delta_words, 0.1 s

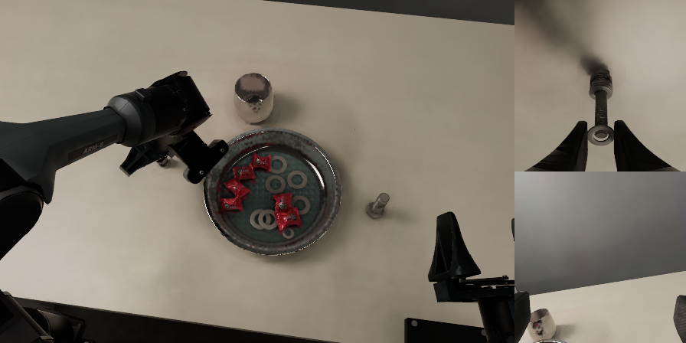R 261 492 160, -7 -4 100, 95 31 8, 100. L -168 672 361, -34 91 24, -62 -3 -78, 18. Camera 741, 0 91 42, 100 0 0

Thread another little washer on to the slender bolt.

R right 0 L right 1 down 8 near 3 tipnear 1 ccw 1 close 6
